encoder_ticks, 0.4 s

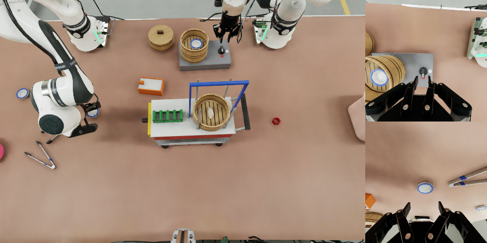R joints 7 27 5 -114 -4 107 0, 427 -444 73, -55 -16 -82, 27 -96 0, 84. L joints -60 -23 -16 -170 -10 146 110, 97 221 133, 1 0 -100, -6 100 0, 34. Camera 829 27 933, -35 -2 -94, 0 100 -2
2129,2359,2106,751,2006,3265,2044,84,1369,1784,1860,118,1939,3714,3296,34

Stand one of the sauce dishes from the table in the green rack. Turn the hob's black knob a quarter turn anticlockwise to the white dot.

2129,2359,2106,751,2006,3265,2044,84,1363,1787,1861,117,1931,3719,3302,34
